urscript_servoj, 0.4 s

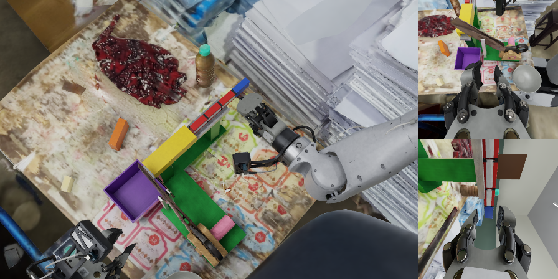R joints -14 -26 -38 -110 -128 44 62, 447 -280 133, 99 8 -8, 8 1 100, 42. L joints -23 -33 50 -107 29 -26 15, 364 107 176, 11 -84 -53, -99 -13 -1, 24. Camera 205 23 998, 25 -21 -95, -64 -77 0
servoj([-0.2510, -0.4611, -0.6695, -1.9189, -2.2290, 0.7762, 1.0831]) # right
rq_move(166) # right
servoj([-0.4038, -0.5770, 0.8795, -1.8712, 0.5013, -0.4465, 0.2572]) # left
rq_move(205) # left

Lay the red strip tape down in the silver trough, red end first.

servoj([-0.1269, -0.3624, -0.5650, -2.2404, -1.9090, 0.3537, 1.0127]) # right
rq_move(165) # right
rq_move(202) # left
